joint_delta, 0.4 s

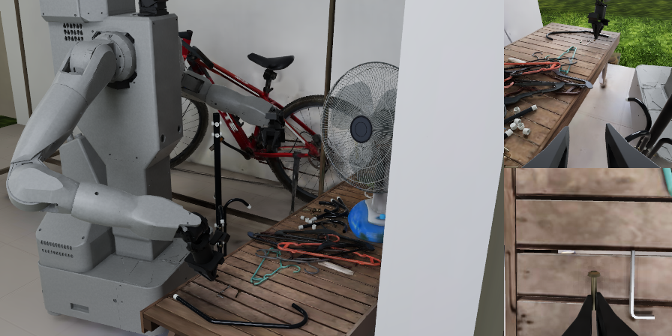R joints 5 -54 26 101 8 -27 55, 406 -297 38, 9 36 -93, 96 -26 0, 4. L joints -31 55 13 -98 39 -13 78, 364 373 238, 13 -95 -28, -99 -13 -1, 29. Camera 996 -1599 904, -32 88 -34, 94 34 0

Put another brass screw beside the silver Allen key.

R497518512468509525491496 L500500500500500500500501
